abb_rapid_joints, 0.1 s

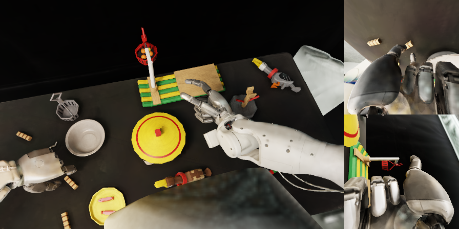R joints 64 -44 -2 87 -5 -29 22, 533 -73 144, 43 90 8, -71 29 64, 95, tips -69 -36 200, -71 -150 200, -28 -75 100, -8 -78 94, 10 -86 82. L joints 115 -65 -60 87 -118 -26 32, 370 335 41, 0 0 -100, 65 -76 0, 24, tips -45 80 194, -45 113 195, -26 77 97, -6 80 93, 13 86 84. Camera 180 34 788, 41 -8 -91, -20 -98 0
T_ROB_R: MoveAbsJ [63.9,-43.6,-1.8,86.9,-5.1,-29.4,22.5], vmax, fine, tool0;
T_ROB_R: g_MoveTo 95.0;
T_ROB_R: Set_thumb [-68.5,-35.9,199.9];
T_ROB_R: Set_index [-71.5,-149.7,199.8];
T_ROB_R: Set_middle [-28.3,-74.7,99.6];
T_ROB_R: Set_ring [-8.4,-78.1,93.6];
T_ROB_R: Set_little [9.9,-85.9,81.8];
T_ROB_L: MoveAbsJ [115.2,-65.2,-60.1,86.6,-118.5,-26.4,31.8], vmax, fine, tool0;
T_ROB_L: g_MoveTo 24.5;
T_ROB_L: Set_thumb [-44.9,79.7,194.0];
T_ROB_L: Set_index [-45.0,112.6,194.8];
T_ROB_L: Set_middle [-25.9,77.2,97.3];
T_ROB_L: Set_ring [-5.6,79.5,93.1];
T_ROB_L: Set_little [13.2,86.3,83.8];

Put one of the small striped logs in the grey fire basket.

T_ROB_L: MoveAbsJ [113.1,-64.4,-59.3,85.6,-118.5,-27.4,31.2], vmax, fine, tool0;
T_ROB_L: g_MoveTo 24.0;
